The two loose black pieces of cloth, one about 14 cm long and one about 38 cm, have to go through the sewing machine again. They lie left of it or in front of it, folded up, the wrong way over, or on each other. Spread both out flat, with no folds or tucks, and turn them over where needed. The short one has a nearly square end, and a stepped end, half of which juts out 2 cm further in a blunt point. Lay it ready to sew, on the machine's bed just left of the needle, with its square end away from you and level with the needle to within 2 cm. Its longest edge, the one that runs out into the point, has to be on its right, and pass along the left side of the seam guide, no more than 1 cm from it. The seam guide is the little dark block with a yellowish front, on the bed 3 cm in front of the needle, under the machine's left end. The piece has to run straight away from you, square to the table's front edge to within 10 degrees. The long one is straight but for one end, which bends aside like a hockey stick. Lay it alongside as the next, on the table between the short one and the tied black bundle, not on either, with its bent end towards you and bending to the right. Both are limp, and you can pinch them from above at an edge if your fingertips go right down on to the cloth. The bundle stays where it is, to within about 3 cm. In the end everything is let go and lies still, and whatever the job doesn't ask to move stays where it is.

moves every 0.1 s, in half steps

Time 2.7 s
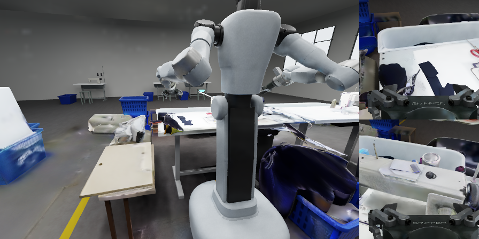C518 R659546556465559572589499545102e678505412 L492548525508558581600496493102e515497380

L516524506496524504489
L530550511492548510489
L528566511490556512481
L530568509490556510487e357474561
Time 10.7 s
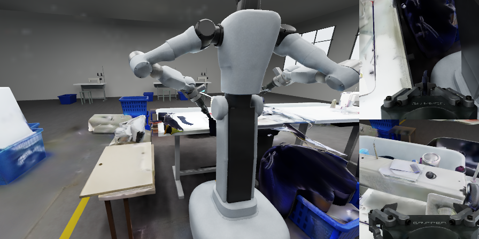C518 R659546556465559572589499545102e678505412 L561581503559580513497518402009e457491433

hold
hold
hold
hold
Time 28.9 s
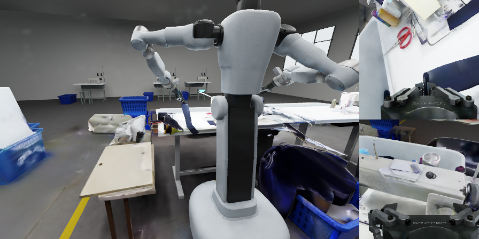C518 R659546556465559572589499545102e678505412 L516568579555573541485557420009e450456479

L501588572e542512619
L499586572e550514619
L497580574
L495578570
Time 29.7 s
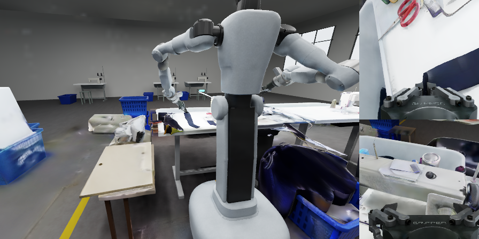C518 R659546556465559572589499545102e678505412 L522596606556572541486557419009e473469516

L487534534
L492528524
L490512516e522502520
L490504506e512492512
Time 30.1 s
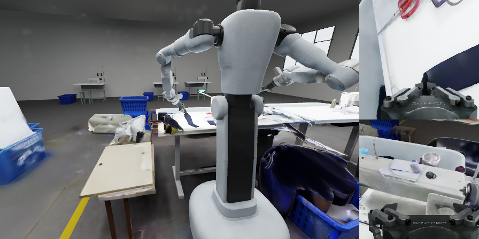C518 R659546556465559572589499545102e678505412 L522600610555572542486557419009e478473520

L490502500
L492502500
L492504500
L492504500
L494502500
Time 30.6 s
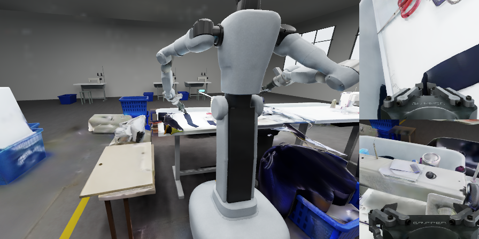C518 R659546556465559572589499545102e678505412 L521600610555572542486557419008e479473521

L496502498
hold
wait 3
L500500500502500500514
L500498500502500500512
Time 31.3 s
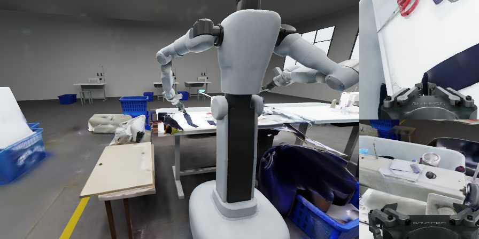C518 R659546556465559572589499545102e678505412 L520600610554573542485558420014e478472521

L502498498500500500509
L506496500e506492508
L504472500e498470506
L502448500
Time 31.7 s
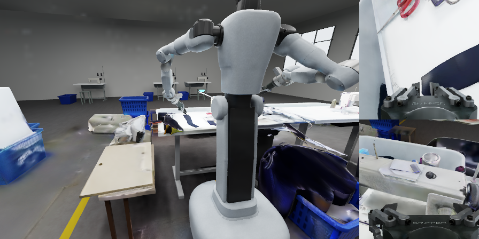C518 R659546556465559572589499545102e678505412 L520597610554573542485558420019e477469520

L492436482
L483442456
L479444440498500498505
L481442436500500498505e459432457
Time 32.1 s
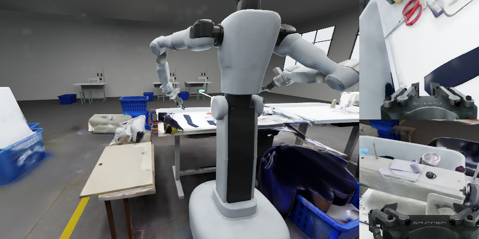C518 R659546556465559572589499545102e678505412 L515585602554573543485558420022e469456513

L479442436500500498506e461434451
L479444432
L477444434500500498505
L479444436
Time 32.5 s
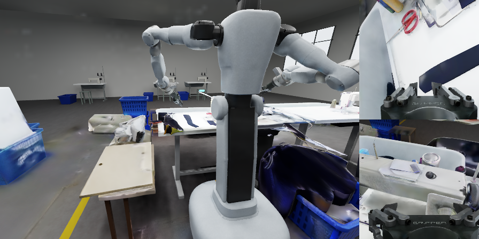C518 R659546556465559572589499545102e678505412 L509573590554572543485558420028e461446502

L491466460
L504488486
L506500496
hold
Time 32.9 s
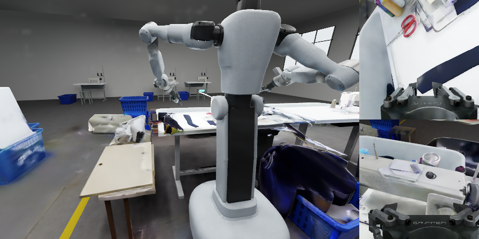C518 R659546556465559572589499545102e678505412 L508570586555572543486558420029e459443497

hold
hold
hold
hold
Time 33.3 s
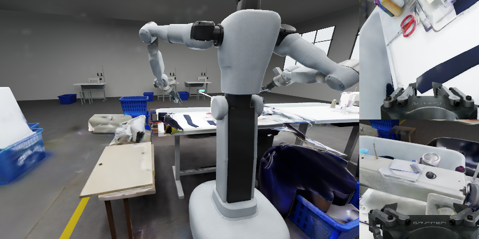C518 R659546556465559572589499545102e678505412 L508570586554572543486558420029e459443497

hold
hold
hold
hold
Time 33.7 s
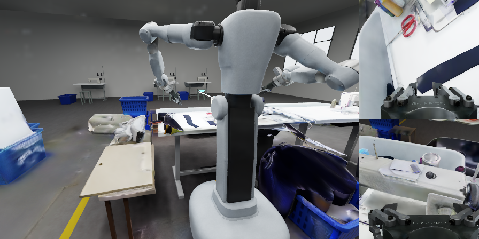C518 R659546556465559572589499545102e678505412 L508570586554572543486558420029e459443497

hold
hold
hold
hold
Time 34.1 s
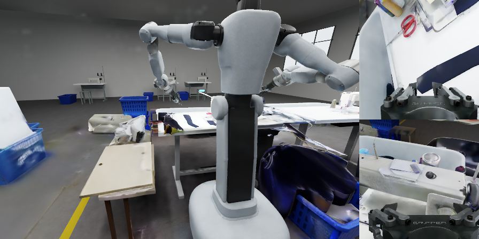C518 R659546556465559572589499545102e678505412 L508570586554572543486558420029e459443497

done
